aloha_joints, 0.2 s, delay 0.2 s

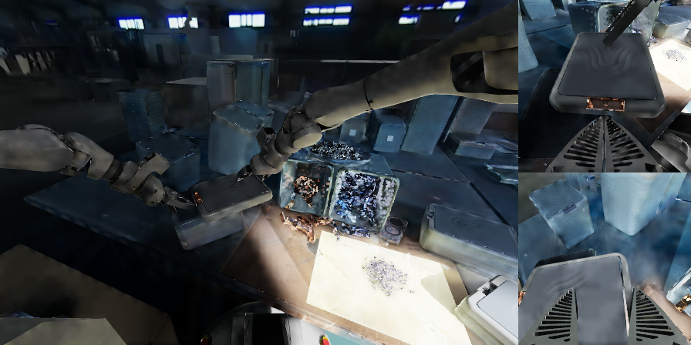R joints 27 -23 -129 -89 141 -16 -18, 422 58 228, 50 41 -76, 43 -88 -19, 93. L joints -20 78 124 -95 -60 17 -42, 320 257 185, 34 -58 -74, -85 -52 2, 0. Base. Camera -236 24 636, 87 0 -50, 0 -100 0
[-0.351, 1.359, 2.167, -1.661, -1.056, 0.293, -0.733, 0.00, 0.479, -0.410, -2.256, -1.559, 2.466, -0.271, -0.317, 0.78, 0.000, 0.000, 0.000]

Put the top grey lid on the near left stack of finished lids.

[-0.309, 1.333, 2.163, -1.505, -1.047, 0.191, -0.827, 0.00, 0.418, -0.248, -2.227, -1.309, 2.466, -0.380, -0.231, 0.77, 0.000, 0.000, -0.001]
